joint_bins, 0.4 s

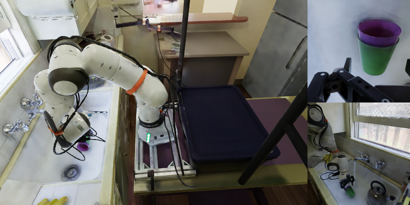R joints 21 48 -15 -134 53 182 49, 437 -86 -85, 3 -20 -98, 100 -3 4, 86. Camera 4 626 862, -4 -74 -67, -100 5 0

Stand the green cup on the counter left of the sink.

127 129 129 129 130 128 126 247
